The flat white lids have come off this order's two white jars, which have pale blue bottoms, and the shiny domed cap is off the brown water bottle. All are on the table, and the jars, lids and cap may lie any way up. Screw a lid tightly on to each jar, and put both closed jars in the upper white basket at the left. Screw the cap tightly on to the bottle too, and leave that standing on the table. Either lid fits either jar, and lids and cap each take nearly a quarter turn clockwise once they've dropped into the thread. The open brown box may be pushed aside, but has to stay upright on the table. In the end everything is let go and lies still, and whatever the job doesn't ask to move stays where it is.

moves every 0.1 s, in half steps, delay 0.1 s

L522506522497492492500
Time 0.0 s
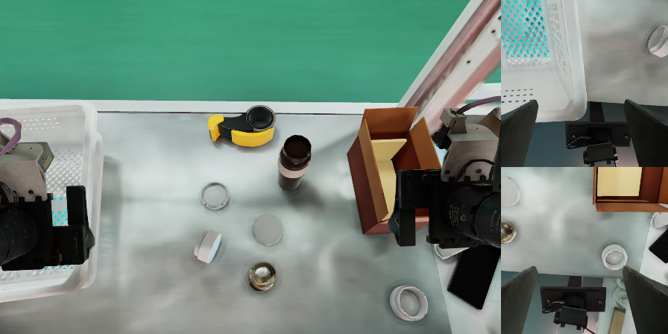C565 R565617288495587549600502507087 L428618281495588548600503506087

L544514544494486481500
L575532577487470471500
L595544595481456464500
L603564604475440463500
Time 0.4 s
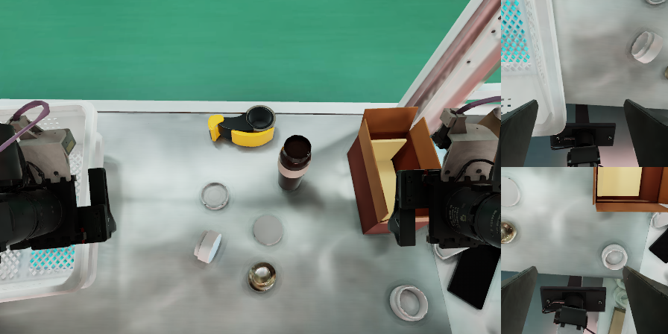C565 R565617288495587549600502507087 L436623290501591541599494512087

L599578602471428465500
L589590599468418473500
L583596598470414479500
L575606594471412485500
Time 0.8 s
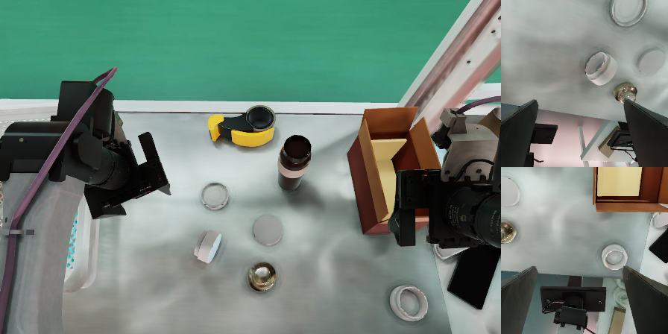C565 R565617288495587549600502507087 L452640306506597523589484543087

L572612591475410492500
L566618585478416496500
L564622582484420500500
L558612566490438503500
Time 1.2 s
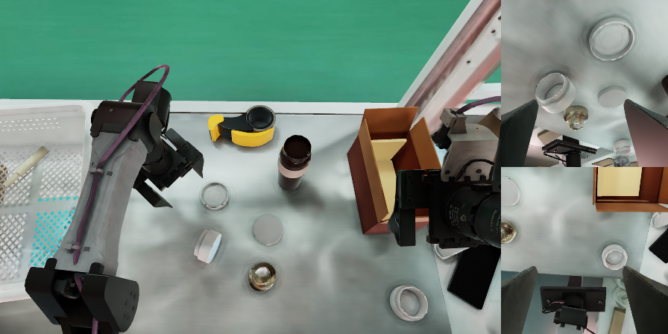C565 R565617288495587549600502507087 L464662319504600506564493577087

L552602549494454503500
L537568530498472504500
L525546516498484504500
L511528507498492504500
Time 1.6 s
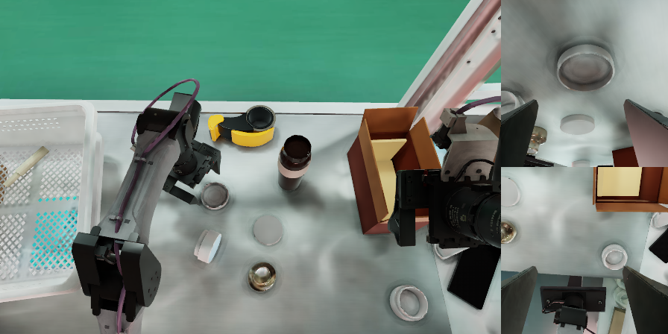C565 R565617288495587549600502507087 L472677326502600502546497589087

L506520505
L502512504
L502510504
L502510502
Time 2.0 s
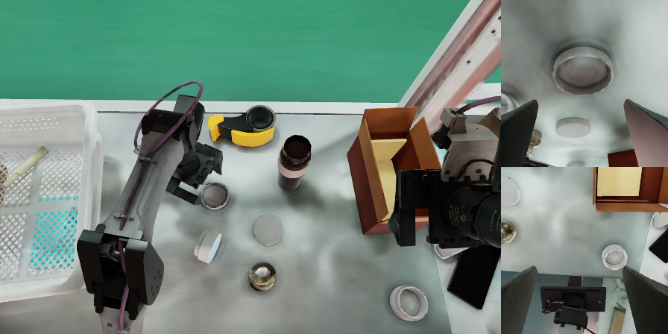C565 R565617288495587549600502507087 L473679326502600501544498590087

L502510502
L502508502
L500508500
L500504500
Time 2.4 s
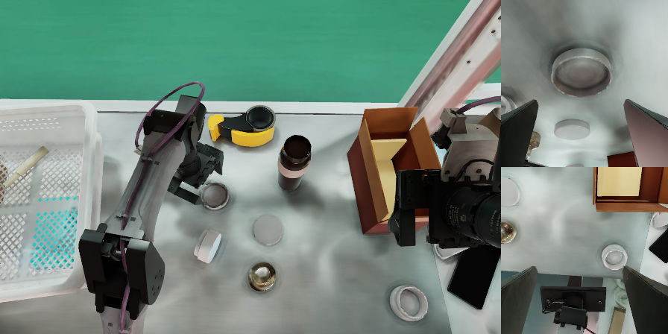C565 R565617288495587549600502507087 L473680326501600501544498590087

hold
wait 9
L506516501
L510536501498500500500
L509550493492500501500
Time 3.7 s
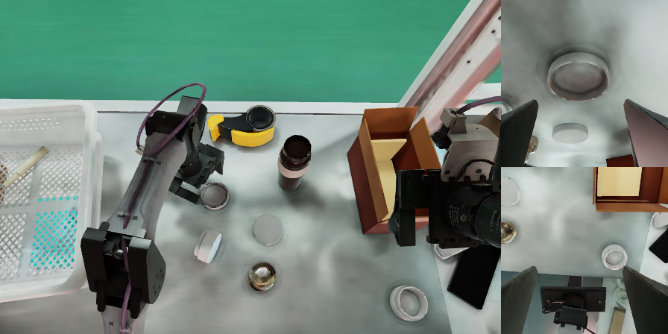C565 R565617288495587549600502507087 L474681327501600502544498590087

L503558492490500501500
L499558490490500501500
L497550488490498501500
L497530490492498501500
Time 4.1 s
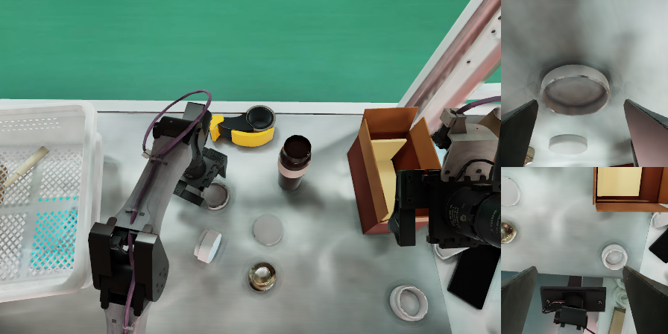C565 R565617288495587549600502507087 L475687328500600502544498590087

L497520492
L497518492
L497518492
L497518492
L497518492
L497516494
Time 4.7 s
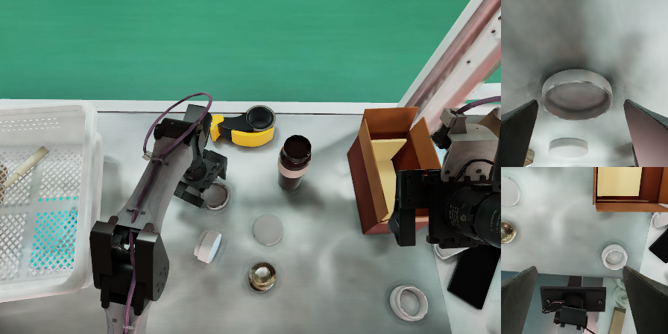C565 R565617288495587549600502507087 L475689327500600500544500590087

L498512496
L498506498
hold
hold
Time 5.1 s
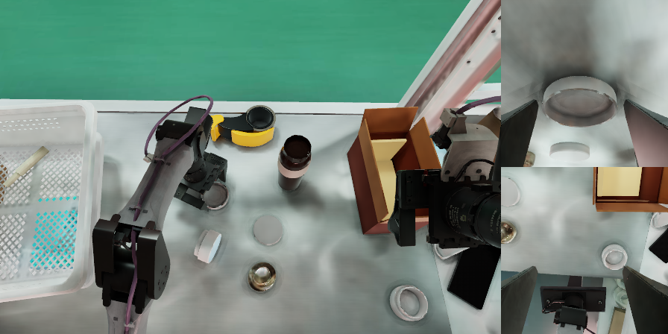C565 R565617288495587549600502507087 L475691326500600498544502590087

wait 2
L500498500500500500460
L500498500500500500460
L500498500500500500460
L500498502502500500460
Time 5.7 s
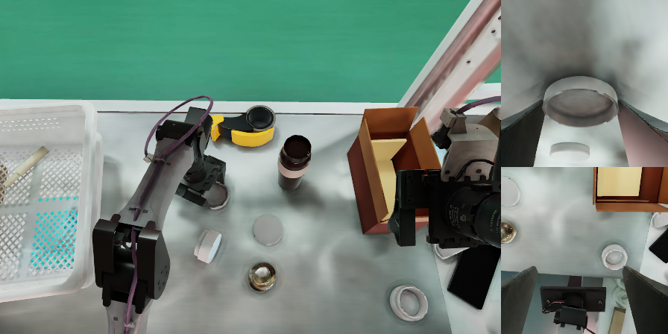C565 R565617288495587549600502507087 L475691326500600498544502590072

L508476501505502492460
L515454495507504487490
L538412484522512462490
L561372474536520437490
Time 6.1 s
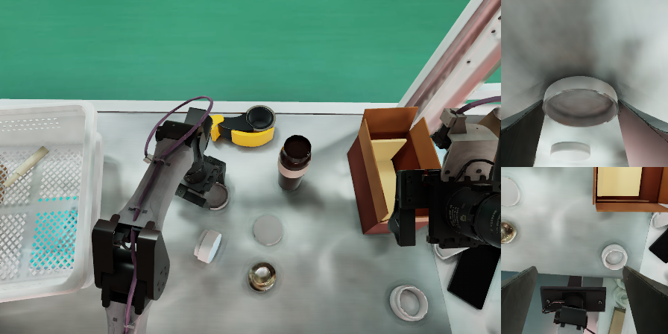C565 R565617288495587549600502507087 L475691326500600498544502590072

R475514512502490502500 L575332453550532416490
R447528525504478504500 L576312437561542407490
R404546535509460509500 L569314410567552410490
R374556536511450515500 L565324390570558414490
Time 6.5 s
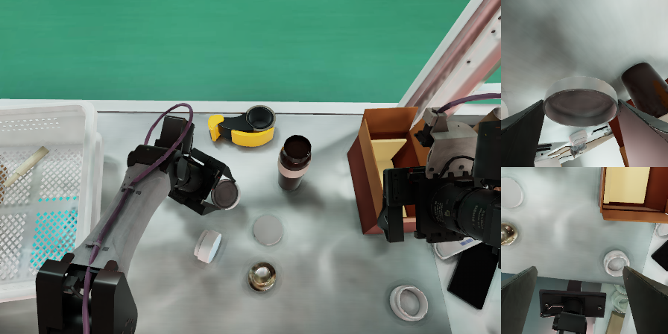C565 R560621292491587549599502513087 L485672320539589524547459578072

R353562526512444517500 L555334371576562423490
R345564519514440519500 L544340358579564429490
R344564511518440518500 L531348344584566440490
R345562505520440518500 L522360335587566448490
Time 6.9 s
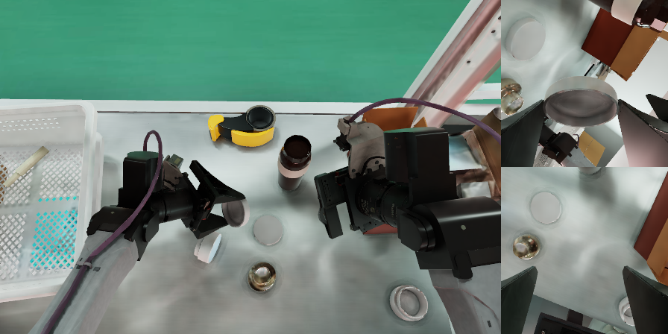C565 R540632299473582551592507538087 L492653306571559538540421546072

R344562497522442518500 L513378326592568459490
R344562491524442518500 L505392318594568465490
R347564479524442518500 L497416317597566473490
R348570471524444518500 L492434314596564481490
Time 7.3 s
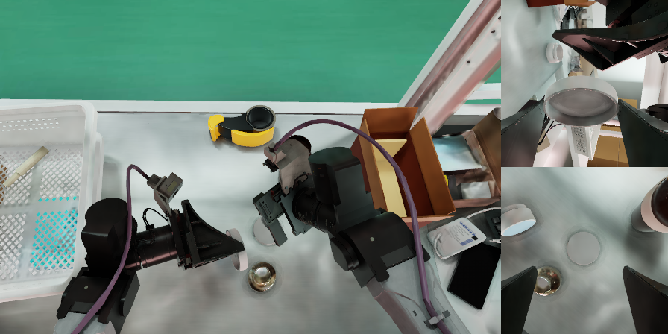C565 R510645303447568551573506568087 L494633279593517532523404483072

R353580460523446516500 L491460344579554489490
R358588448519446514500 L490478376563544494490
R388588449513456511500 L491492423538530498490
R414586454509464509500 L492498455516518500490
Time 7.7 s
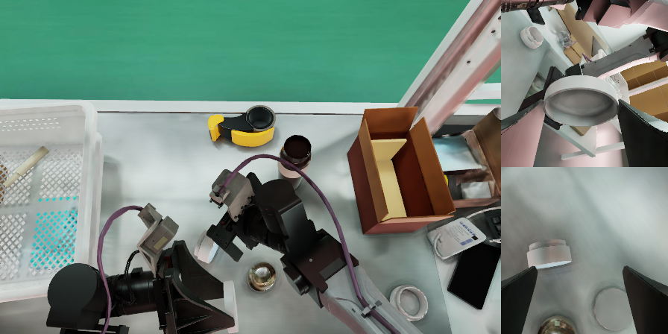C565 R485656299427552544551499586087 L493626258599501513508419442072

R449570467503476506500 L494496475508512501490
R468554475500484504500 L494496481510508501490
R483530484498490502500 L495494485510506501490
R487514487498492500500 L495490487514504499490
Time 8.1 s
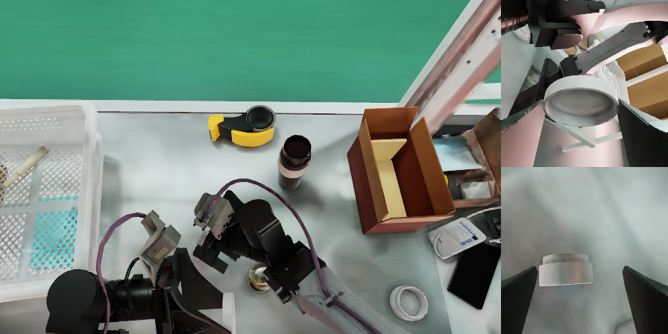C565 R477667296421548538542499591087 L493627255600501508505419441072

R489504489500494500500 L497490490512504499490
R491502489500494502500 L497496492
R491502491500494502500 L498502496
R493502491
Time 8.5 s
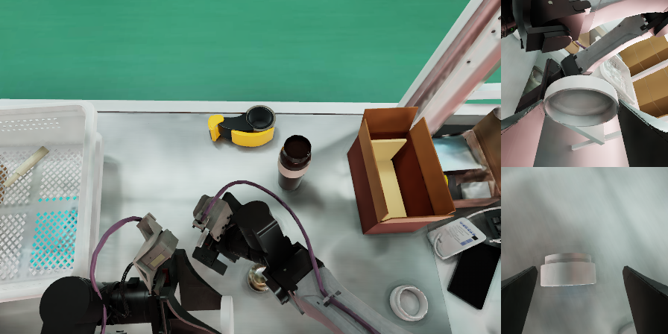C565 R477668295420548537541499591087 L492625254600500506504424435072

R493502493
R495504493
R496502498
R500502498
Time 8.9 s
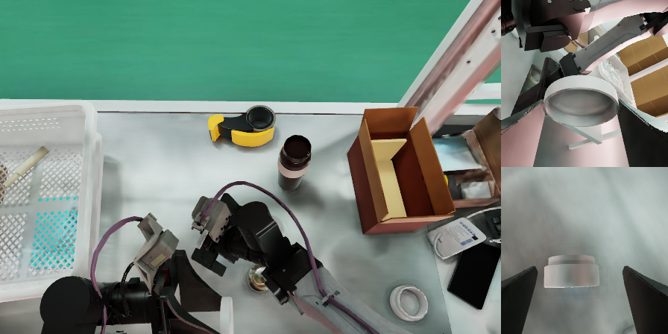C565 R476668294419548535540500592087 L492626253600500505503422437072

hold
hold
hold
hold
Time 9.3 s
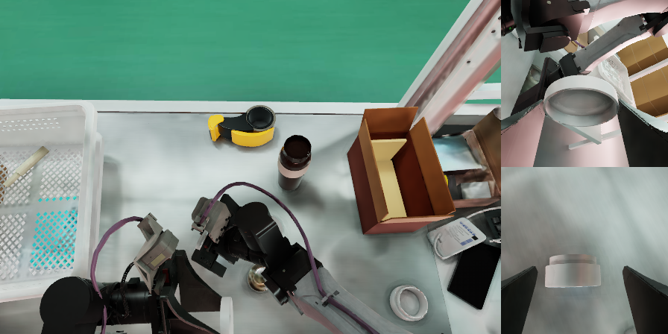C565 R476668294419548535539500592087 L492626253600500505503423437072

R500508496502504498500 L488504481500488500490
R499518490502506496500 L474510459498478500490
R499532490500504500500 L471516447502472500490
R502538496499500506500 L475520449506472501490
R508556503497500506500 L485514472504480500490
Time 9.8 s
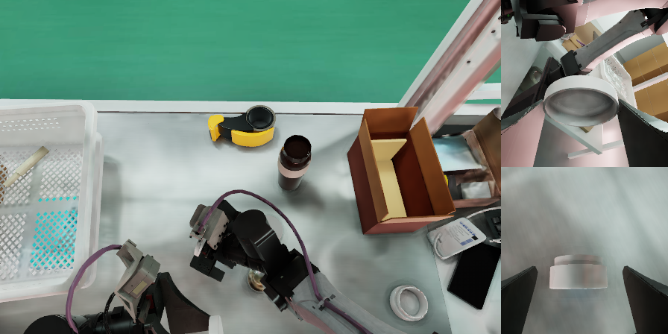C565 R474671292418546535538497592087 L488628246599500517511422438072

R512570501493500505500 L493506491502490500490
R514556503494502503500 L498502502
R514540505494504501500 L500504504
R509514507496504502500
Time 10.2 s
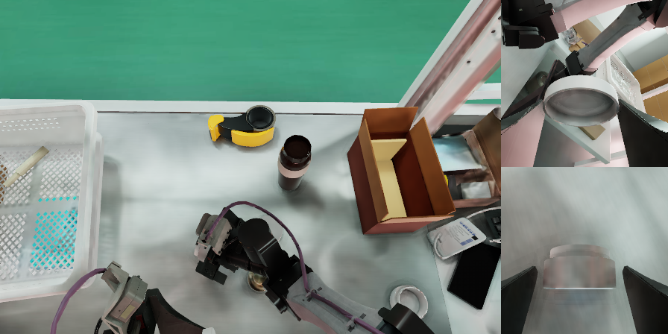C565 R475681291416543533536498593087 L487629243597500523515424436072

R507504509496504502500
R502502502
R496502496496500502500
R496502496496500502460
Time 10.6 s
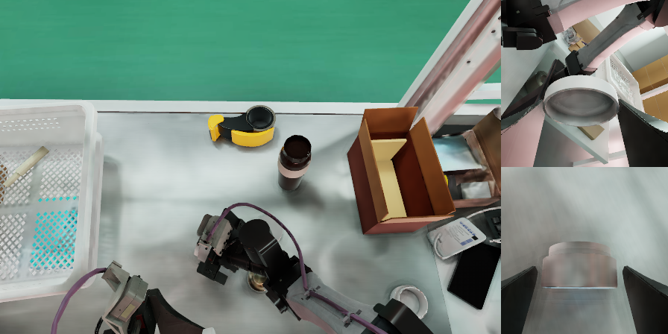C565 R475681291416543533536498593087 L487629243597500523514424437072

R502502498496502500460
R502502500496502500460
R500502502496502500460
R498484504492504497460
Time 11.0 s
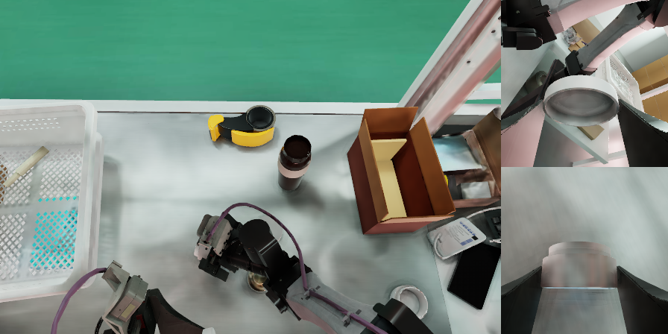C565 R475682291416543533536498593072 L487629243597500523514424437072

R493468507491506493490
R481458514478508480490
R470454517471512471490
R462456520467518463490
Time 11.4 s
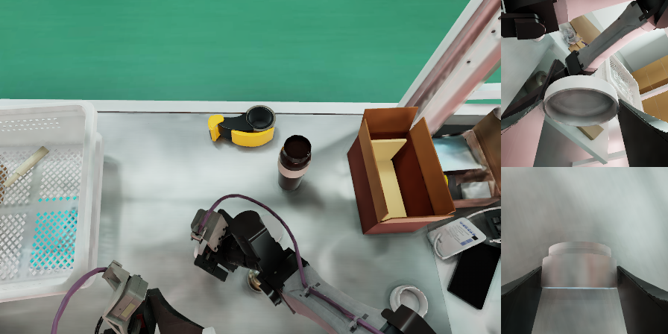C565 R475681290422557527536506593072 L487629243597500523515423438072

R457458526468522457490
R463460527473524451490
R470464521475524447490
R481468512480522440490
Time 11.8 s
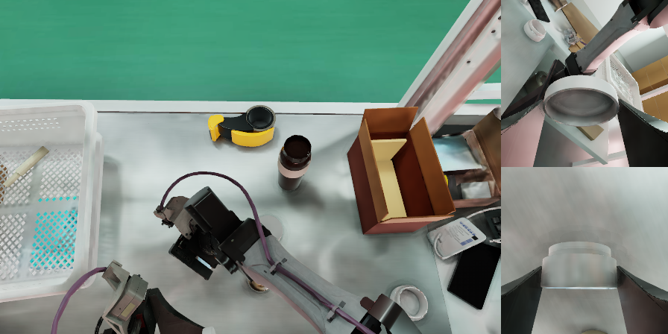C565 R472680287448585511545517588072 L487629243597500523515423438072

R489474505484520436490
R498488496490516435490
R507500493492512433490
R506522499495508445490
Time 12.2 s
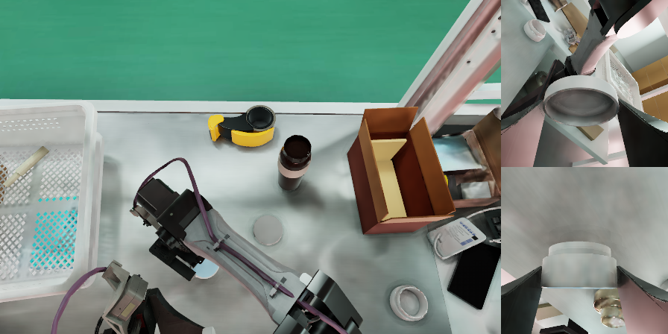C565 R473679282488599495555511583072 L487629243597500523515423438072

R501542508500506460490
R500536516504506476490
R502520518507506489490
R502514516509506495490
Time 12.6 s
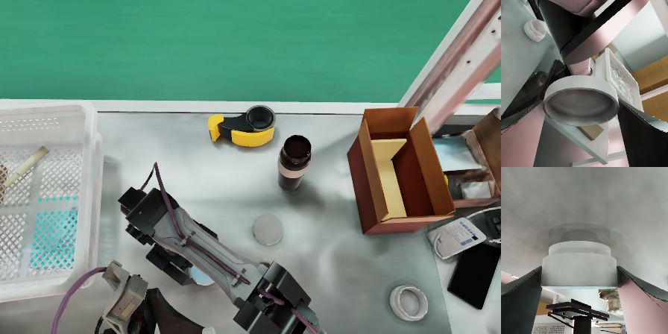C565 R473685280509599488557505582072 L487629243597500523515423438072

R505512515507504493490
R505510515507504493516
R505510515507504495516
R504488516510506501514
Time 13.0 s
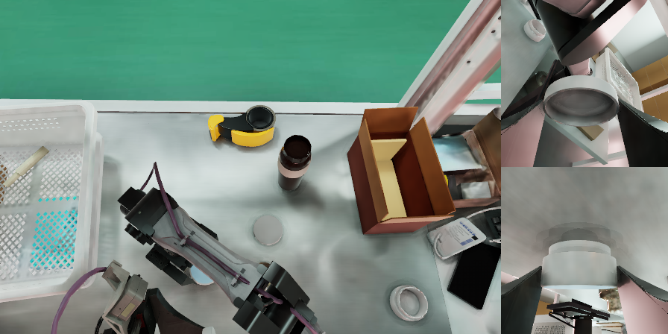C565 R473686280510599488557504582079 L487629243597500523515423438072

R502460516511508511500
R512424521505514537500
R513382529502522562500
R524352538499524590500
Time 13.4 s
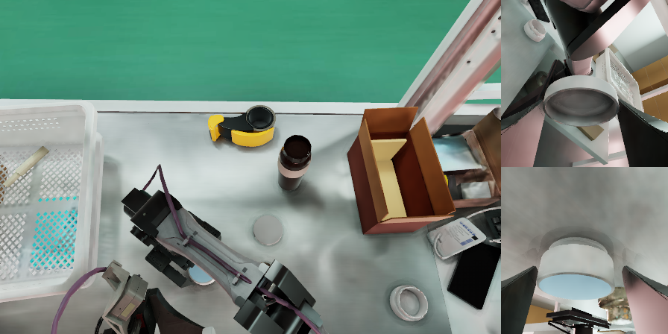C565 R473686282502600491559506580086 L487629243597500523515423437072

R533350537496522606500
R543366514497508612500
R543378494501494613500
R549378473516480610500 L504496522488502499490
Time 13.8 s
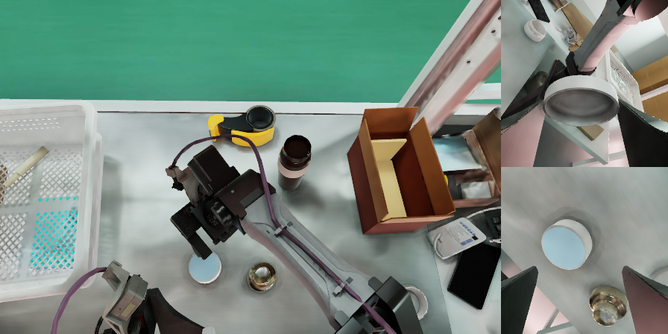C565 R479666292447585502559535573086 L487629243597500523515423437072

R554372465532472608500 L506490545478506496490
R565370452549466597500 L514486584465508493490
R572372441562460588500 L522474609459510492490
R579384429576458571500 L531482621449510491490
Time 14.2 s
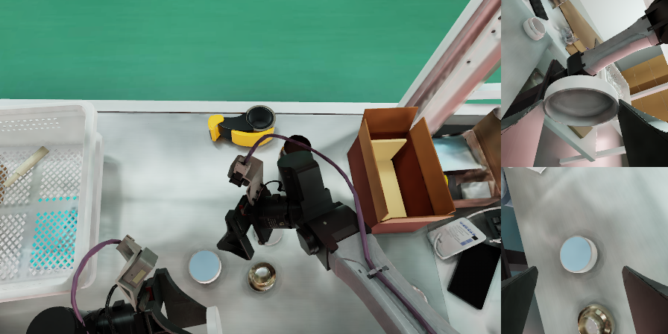C565 R488652294413548512534542584086 L487631251598500520512417445072

R584396420585458558500 L536490626451510491490
R575416411585462540500 L541492594461510492490
R565436406580464526500 L542488564470512495490
R535464411557468513500 L537480530482514496490
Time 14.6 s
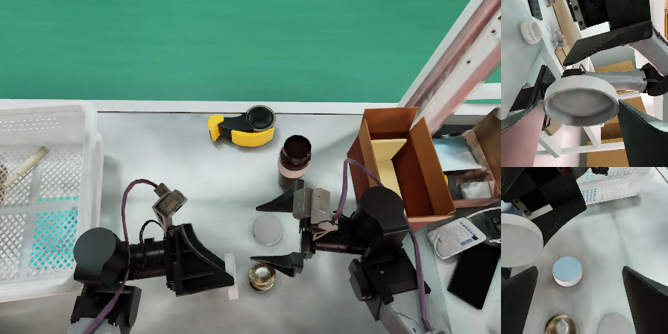C565 R502633286401505510509495599086 L494634272599502513505404471072

R510486421534472505500 L531474513494512497490
R496498439516478502500 L520474504500508498490
R492498457510484501500 L510474503
R493498471506490501500 L506476505
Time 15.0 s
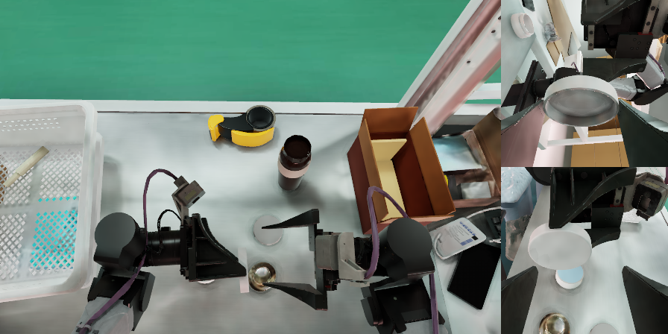C565 R505630276400501499499477597086 L498634274600502507503403477072

R498498480504494500500 L505476507
R499496486 L506476505
R501496488 L504478504
R501496490 L502484502
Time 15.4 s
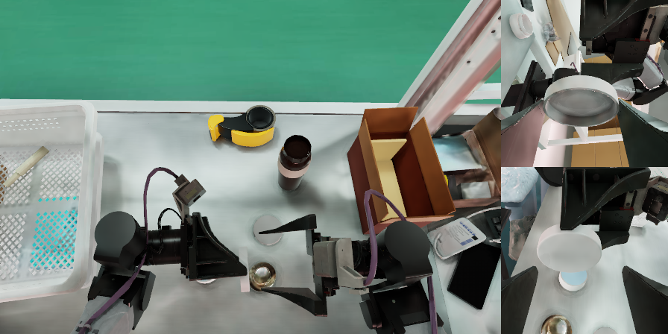C565 R504630274400500495495476597086 L498633274600501507503403476072

R501496490 L502490502
R501498490 L502494500
R501502494 L500496500
hold
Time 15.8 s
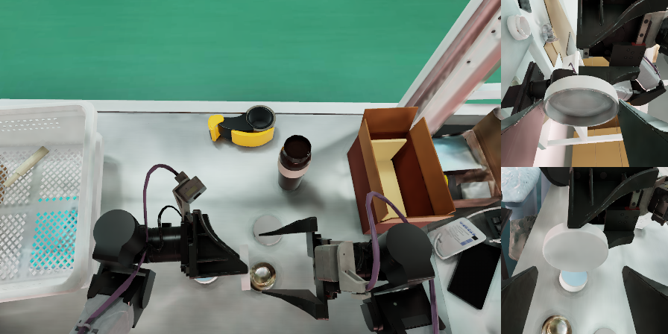C565 R504630273400500495495474596086 L499632275600501507502403476072

hold
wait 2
R485500507500506500500
R470498515500512500500
R460506518498514500500
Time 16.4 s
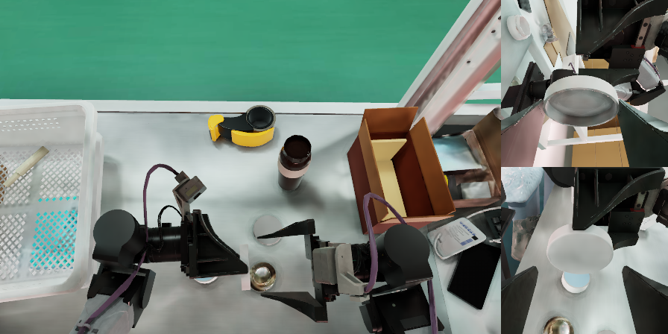C565 R504630272400500493493474596086 L499632275600501507502403476072

R460512522496514500500
R474514518494510499500
R489510513492506499500
R498498502498502500500
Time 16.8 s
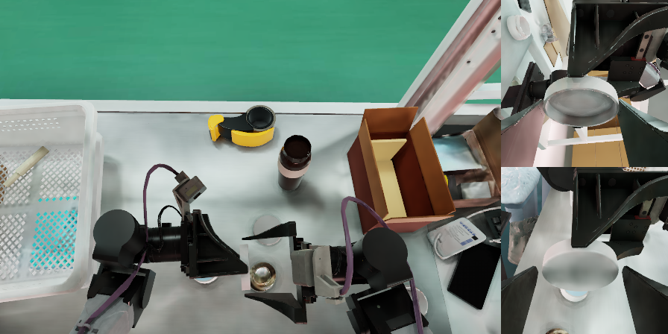C565 R497631272400501494494474597086 L499632275600501507502403476072

R501490494500498502500
R500488496502498502460
R502490498500500502460
R500492498500500500460
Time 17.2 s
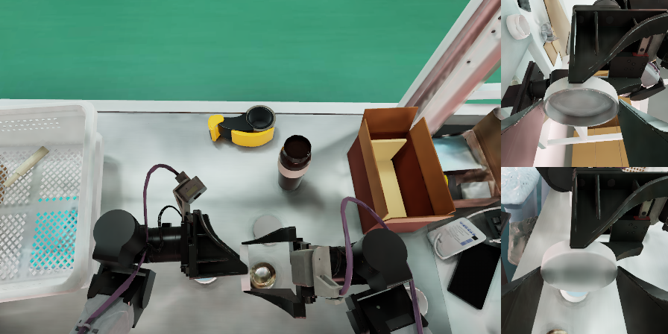C565 R497631272400501494494474596072 L499632275600501506502403476072

R500492498500500500460
R500492498500500500460 L500500500500500500516
R500492500 L500500500500500500516
R506492501 L496500500500500500514
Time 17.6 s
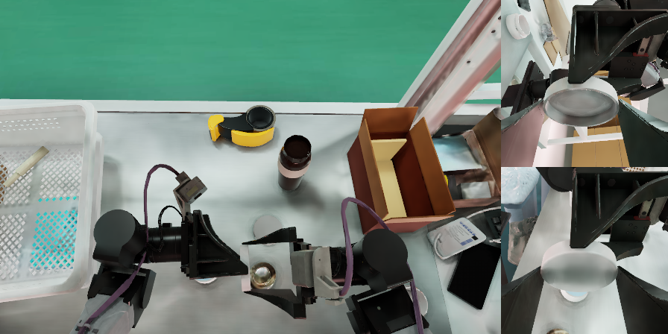C565 R497631272400501495495474596072 L499632275600501506502403476072

R510492501 L492500499
R520492504504500502490 L486502503
R527492507 L480502504498496500500
R542498518522508502490 L482516524487486505500
